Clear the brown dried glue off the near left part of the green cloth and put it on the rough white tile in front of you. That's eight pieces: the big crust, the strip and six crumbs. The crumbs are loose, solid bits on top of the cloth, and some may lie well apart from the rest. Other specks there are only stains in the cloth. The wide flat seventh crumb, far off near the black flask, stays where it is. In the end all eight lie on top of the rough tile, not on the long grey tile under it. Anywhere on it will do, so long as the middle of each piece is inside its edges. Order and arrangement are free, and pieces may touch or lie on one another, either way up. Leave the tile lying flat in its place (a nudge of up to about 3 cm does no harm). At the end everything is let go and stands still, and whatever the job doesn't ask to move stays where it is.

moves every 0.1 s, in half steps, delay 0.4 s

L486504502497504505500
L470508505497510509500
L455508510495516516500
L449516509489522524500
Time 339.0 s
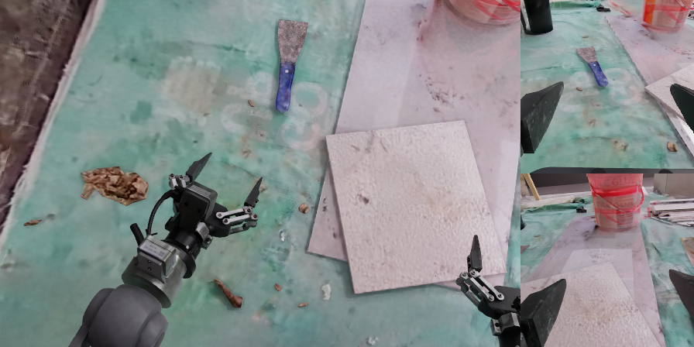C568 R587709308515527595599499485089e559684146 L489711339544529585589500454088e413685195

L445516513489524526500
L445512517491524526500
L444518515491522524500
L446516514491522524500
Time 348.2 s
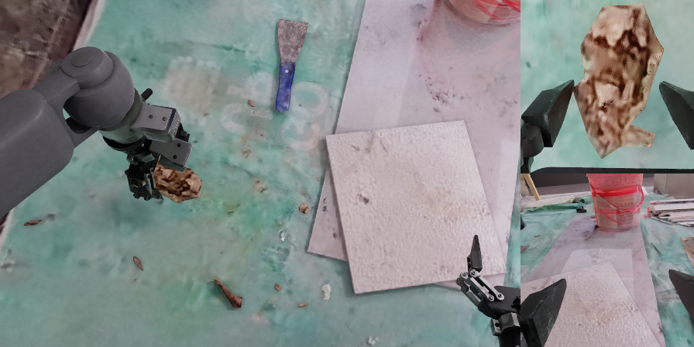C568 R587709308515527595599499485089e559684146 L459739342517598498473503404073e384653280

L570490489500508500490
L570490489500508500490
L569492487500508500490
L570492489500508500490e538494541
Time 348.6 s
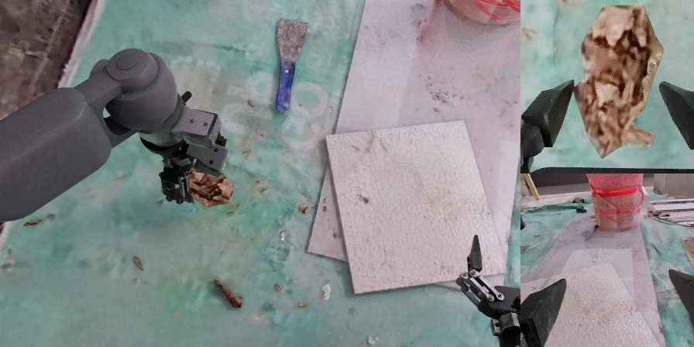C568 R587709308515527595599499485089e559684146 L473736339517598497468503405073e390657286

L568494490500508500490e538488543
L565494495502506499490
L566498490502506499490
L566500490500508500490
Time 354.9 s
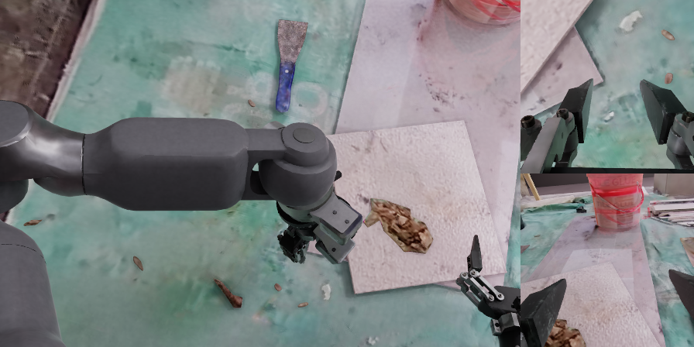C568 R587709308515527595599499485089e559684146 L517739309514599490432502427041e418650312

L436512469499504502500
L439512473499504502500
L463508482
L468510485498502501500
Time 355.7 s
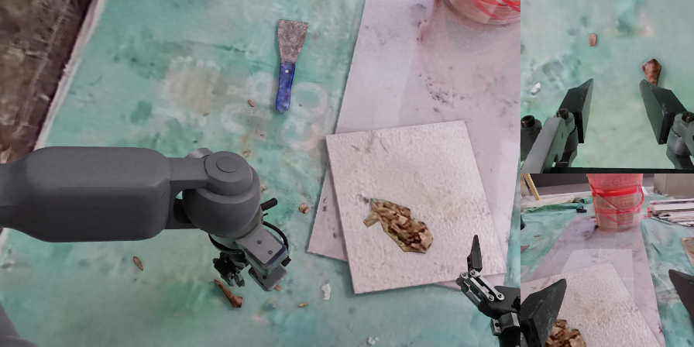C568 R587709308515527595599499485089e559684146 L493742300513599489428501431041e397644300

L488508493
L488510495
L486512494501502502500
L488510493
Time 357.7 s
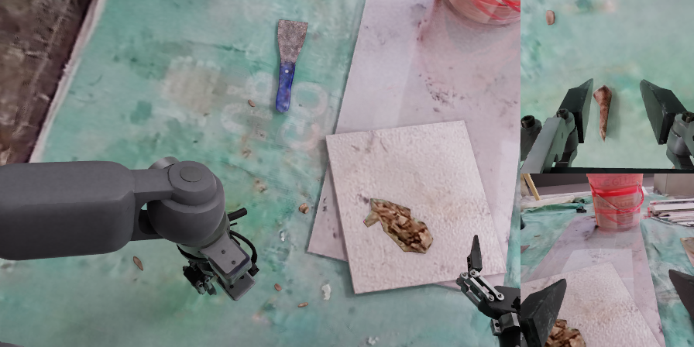C568 R587709308515527595599499485089e559684146 L482744298512599488426501433041e389642293

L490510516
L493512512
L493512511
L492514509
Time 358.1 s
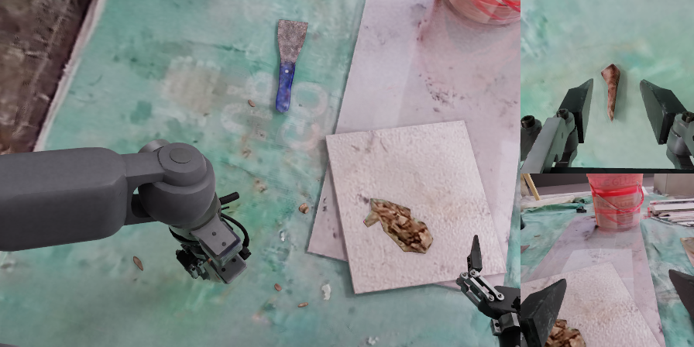C568 R587709308515527595599499485089e559684146 L480744304512599488426501433041e388641293

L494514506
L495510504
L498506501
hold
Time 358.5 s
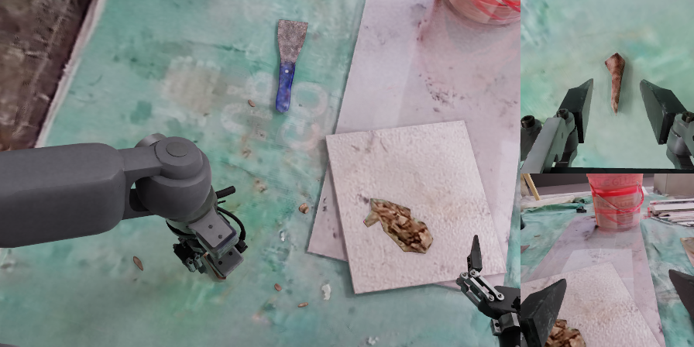C568 R587709308515527595599499485089e559684146 L478746307512599488426501432041e388641292

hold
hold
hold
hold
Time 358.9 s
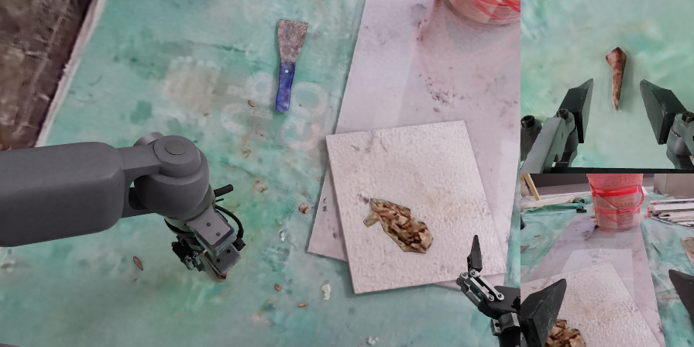C568 R587709308515527595599499485089e559684146 L478747307512599488427501432041e388641292

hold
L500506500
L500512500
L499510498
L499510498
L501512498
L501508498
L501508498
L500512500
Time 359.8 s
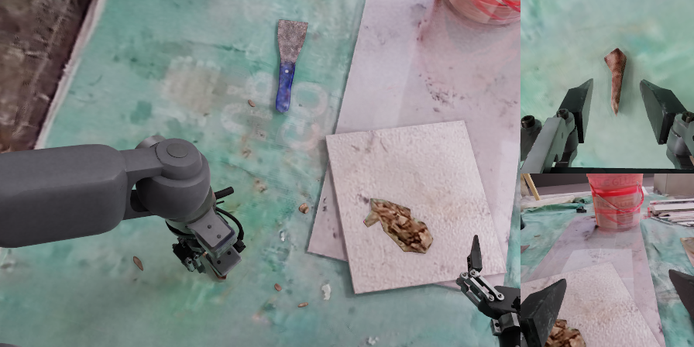C568 R587709308515527595599499485089e559684146 L478749307512599488427501432041e389642293

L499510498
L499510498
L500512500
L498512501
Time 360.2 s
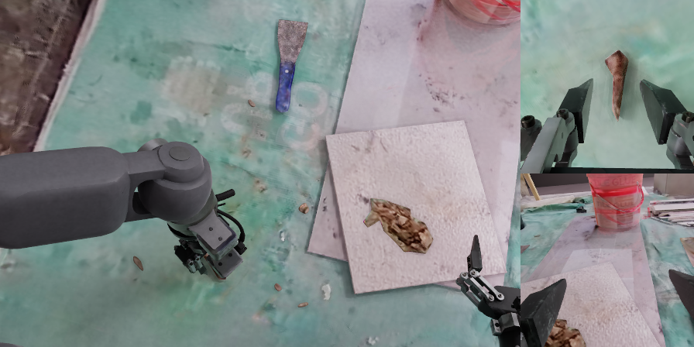C568 R587709308515527595599499485089e559684146 L478751307512599488426501432041e389643293

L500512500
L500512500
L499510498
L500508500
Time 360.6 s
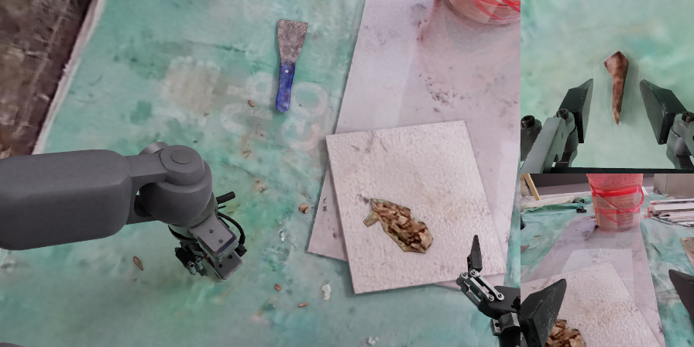C568 R587709308515527595599499485089e559684146 L478753307512599488426501432041e390644293

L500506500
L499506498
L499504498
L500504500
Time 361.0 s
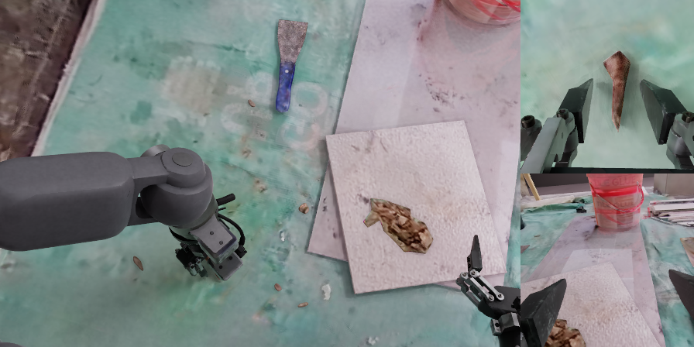C568 R587709308515527595599499485089e559684146 L478755307512599488427501432041e390645293

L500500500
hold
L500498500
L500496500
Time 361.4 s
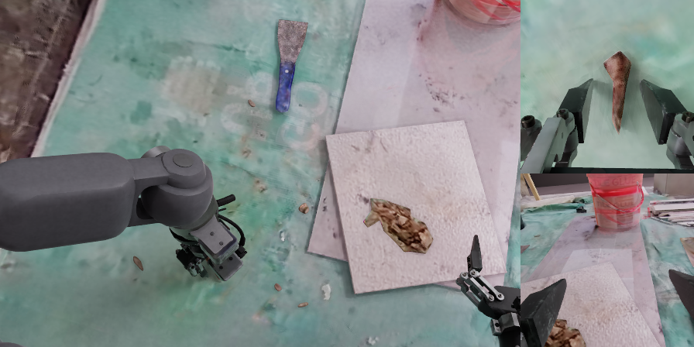C568 R587709308515527595599499485089e559684146 L478756307512599488427501432041e390645294

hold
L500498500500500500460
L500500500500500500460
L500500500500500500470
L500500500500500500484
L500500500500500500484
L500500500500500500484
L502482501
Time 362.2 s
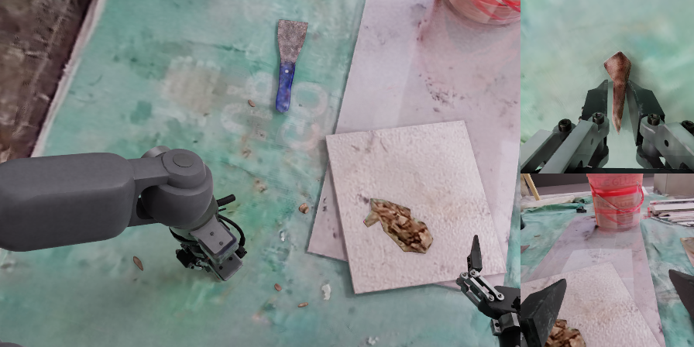C568 R587709308515527595599499485089e559684146 L478756307512599488426501432016e390645294

L507462504
L522448516502496499490
L533444525
L544450528501498498490
L552456532501496498490
L553464538
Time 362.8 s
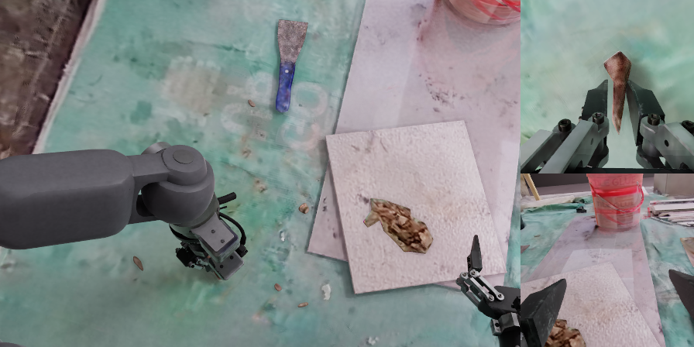C568 R587709308515527595599499485089e559684146 L479752307511599488427500432016e391644294

L554470540502496499490
L555476542
L557478541500496500490
L557482541500494500490
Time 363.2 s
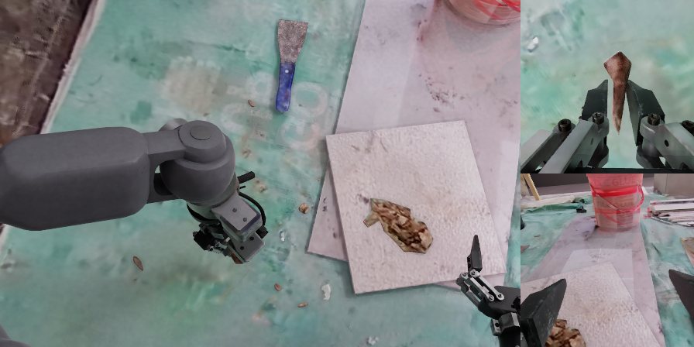C568 R587709308515527595599499485089e559684146 L487743312512599488429500430016e395644299

L555486544
L555490542500496500490
L557490543502494499490
L557492541502494499490e554488534
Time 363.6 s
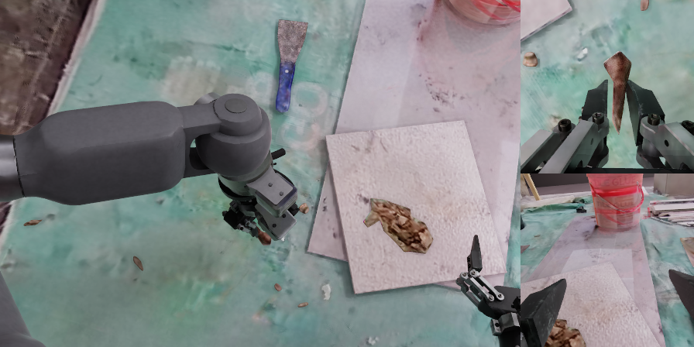C568 R587709308515527595599499485089e559684146 L499739319512599488430500428016e405645306

L556494539e556484533
L553500544500496500490
L555504542500494500490
L555506542500494500490
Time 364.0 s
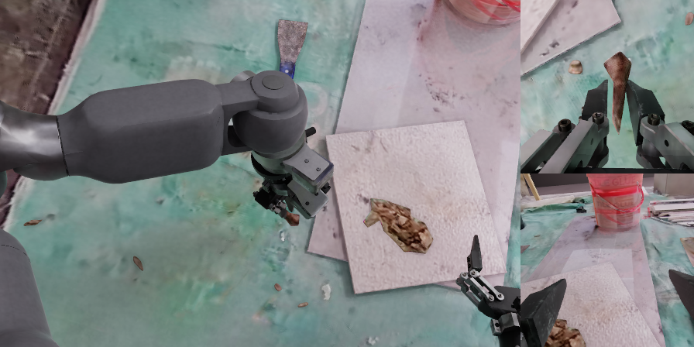C568 R587709308515527595599499485089e559684146 L511737326513599489432500426016e416647312

L557504541
L555508542500494500490e562490519
L554512540500494500490e563490516
L549520544502496501490
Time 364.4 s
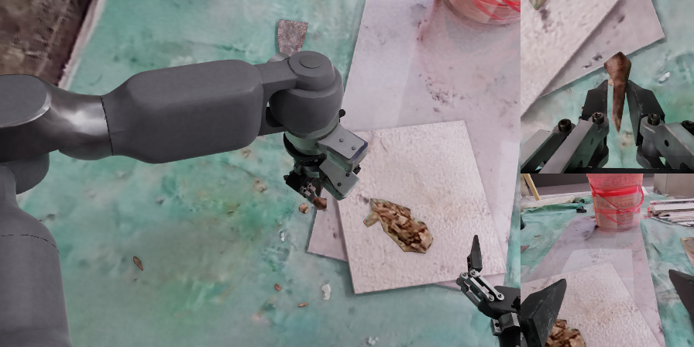C568 R587709308515527595599499485089e559684146 L522738333513599489434500425016e428646318

L545524538501494502490
L526516523
L518520518
L519526515
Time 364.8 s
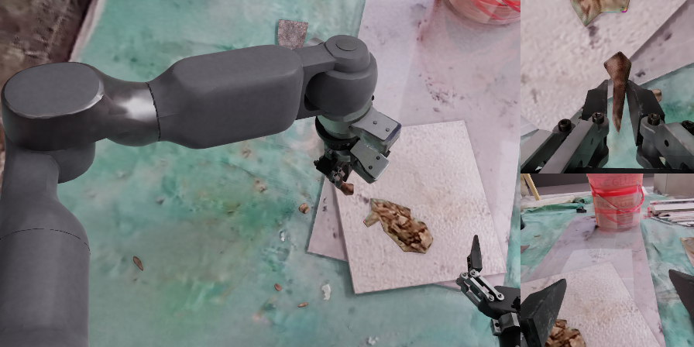C568 R587709308515527595599499485089e559684146 L534740341514599489436501423016e440645321

L521526513500496500490
L514522512
L507518510e517496501
L504516505e511496501
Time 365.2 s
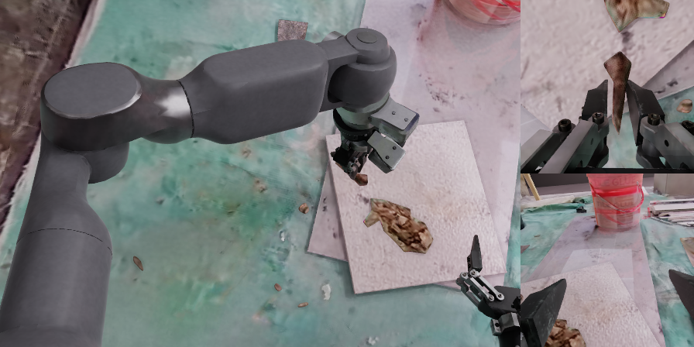C568 R587709308515527595599499485089e559684146 L540743346513599490438501422016e449647321

L500514508
L504512507
L503516503
L502518501
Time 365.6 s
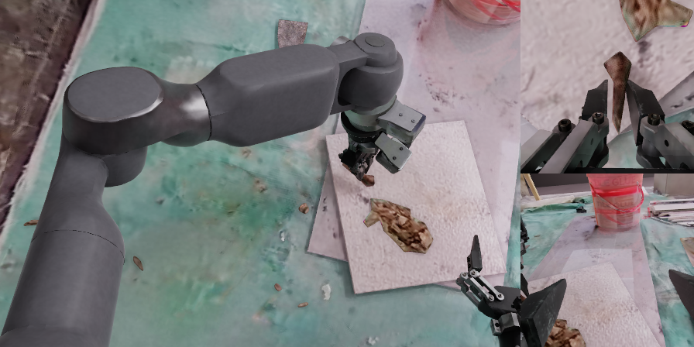C568 R587709308515527595599499485089e559684146 L543748347514599490439500421016e454648321

L502512501
L500504500500498500518
L500500500500498500518
L500500500500500500515
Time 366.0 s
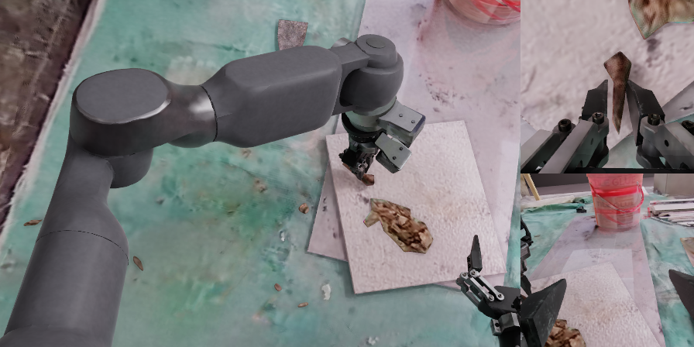C568 R587709308515527595599499485089e559684146 L544750348514599490439501421016e456649321

L500500500500500500506
hold
hold
hold
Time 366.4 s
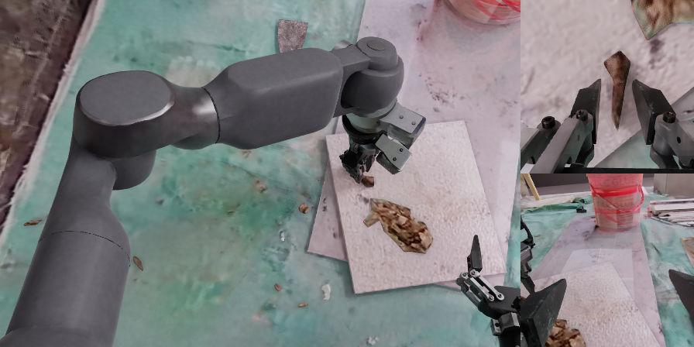C568 R587709308515527595599499485089e559684146 L544751348513599490439501420030e456650320

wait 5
L496482499500502500500
L491462497502504501500
L474450491506506505500
L461450483508510506500
L448470472506512506508
L442484468506512506508
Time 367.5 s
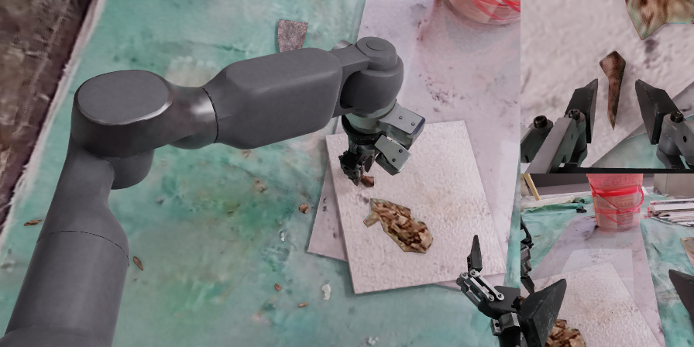C568 R587709308515527595599499485089e559684146 L543750347513599490439500421033e455649321

L438500467507512508506
L442506468506512506500
L464506478503508503500
L472510483503506503500e484484501
